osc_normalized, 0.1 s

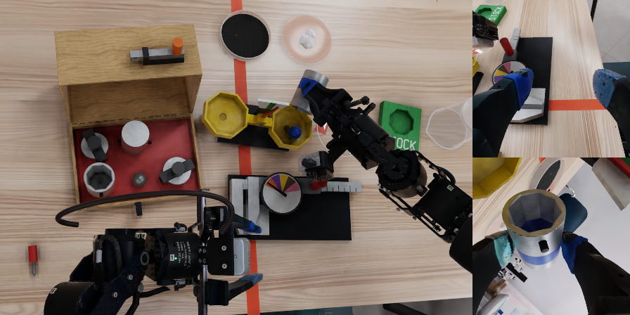R 421 -84 86, 76 45 -47, 9 64 76, 40. L 173 25 129, 2 -93 -37, -100 1 -6, 55. Camera 152 207 873, 20 -20 -96, -4 -98 20

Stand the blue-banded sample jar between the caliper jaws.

[0.004, -0.002, 0.000, 0.212, 0.118, -0.139, 1.00, -0.003, 0.000, 0.003, -0.011, 0.008, 0.001, -0.22]
